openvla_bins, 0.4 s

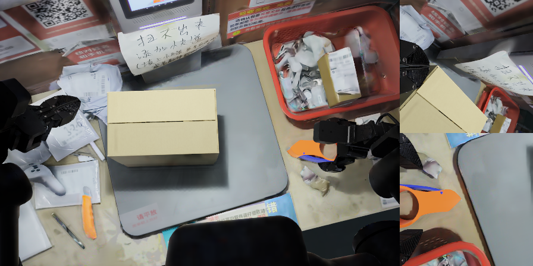R 337 39 1106, -25 14 96, 11 -98 17, 87. L -271 -60 862, 50 -37 79, 71 69 -13, 0. Camera 1181, 0 -18 -98

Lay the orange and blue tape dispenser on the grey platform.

124 131 145 128 128 128 214 128 128 128 128 128 128 0
